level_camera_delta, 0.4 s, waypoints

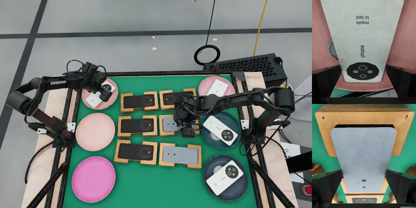R 103 950 338, -42 91 -1, 2 0 -100, 73. L -309 966 541, 28 91 31, -76 1 65, 79. Camera 989, -2 91 42, 100 2 0

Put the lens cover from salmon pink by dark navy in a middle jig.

R501506500500500500459 L500501499500500500501
